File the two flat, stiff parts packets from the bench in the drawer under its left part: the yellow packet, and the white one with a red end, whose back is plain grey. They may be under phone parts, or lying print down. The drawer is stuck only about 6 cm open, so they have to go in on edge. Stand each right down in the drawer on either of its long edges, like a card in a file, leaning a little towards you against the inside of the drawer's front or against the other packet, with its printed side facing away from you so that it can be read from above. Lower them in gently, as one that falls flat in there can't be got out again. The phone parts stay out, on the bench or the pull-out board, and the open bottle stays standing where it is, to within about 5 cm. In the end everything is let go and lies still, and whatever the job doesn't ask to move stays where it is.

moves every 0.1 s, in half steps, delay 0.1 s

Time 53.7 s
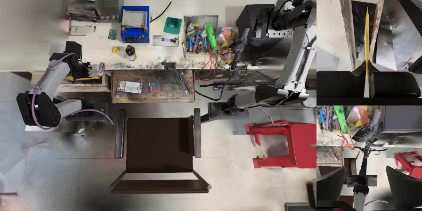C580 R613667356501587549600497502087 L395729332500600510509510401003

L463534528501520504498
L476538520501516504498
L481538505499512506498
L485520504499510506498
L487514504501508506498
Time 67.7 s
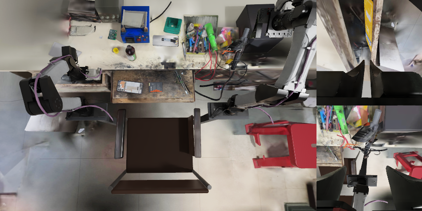C580 R613667356501587549600497502087 L388741334500600508500508400011

L497470520
L497484516
L498486514
L498486514
L498488514
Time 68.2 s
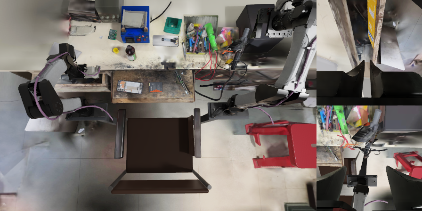C580 R613667356501587549600497502087 L388737335499600509500509400011

L498490512
L499494506
L499498504
hold
hold
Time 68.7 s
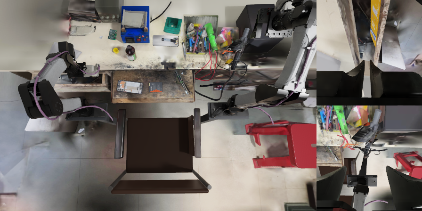C580 R613667356501587549600497502087 L387735337498599511501511401011

hold
L502502500499454494490
L502502500498408489490
L503502496498370486500
L503502492499350484500
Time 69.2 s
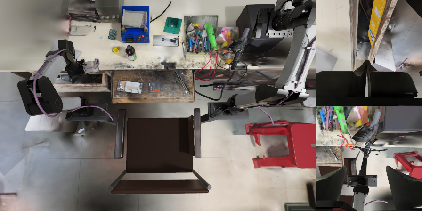C580 R613667356501587549600497502087 L387735338498599510525510404000

L502504490499342482500
L502504490499336482500
L506504491501334482500
L509504493501334482500
L497502520501368480500
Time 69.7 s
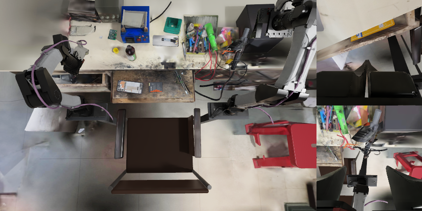C580 R613667356501587549600497502087 L387735337497600508594505466000

L485498544504404478500
L475496565508430477500
L472494570510442475500
L470494572511446473500
L467494574511448473500
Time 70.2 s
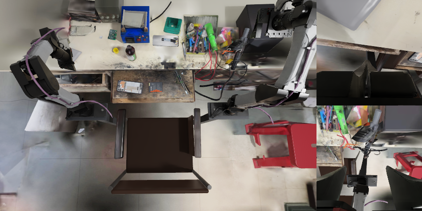C580 R613667356501587549600497502087 L381734348503599511597495524000

L467494574511450473500
L469494574509450473500
L470494572509450473500
L468494572509450473500
L468494572509450473500
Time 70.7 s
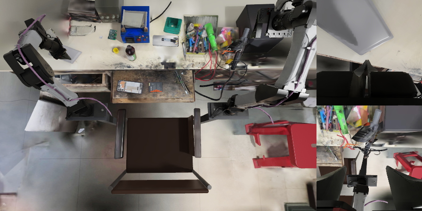C580 R613667356501587549600497502087 L373732364510597520583480552000

L466494571509450471500
L466494571509450471500
L466494571509450471500
L466494571509450471500
L463496573509450471500
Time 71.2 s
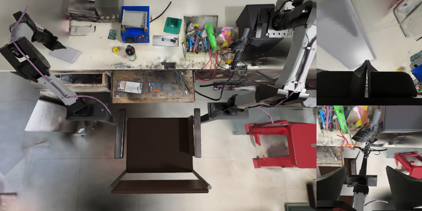C580 R613667356501587549600497502087 L365730380515594531560466572000

L465518563509454473500
L469536552506460477500
L481538531503470482500
L489540516500482486500
L491536507501490492500
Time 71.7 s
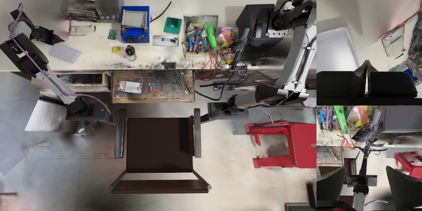C580 R613667356501587549600497502087 L360733391517591539537458583000

L492540501501494494500
L495536495499496494500
L500540488497496491500
L501544484497498491500
L501546482495498493500
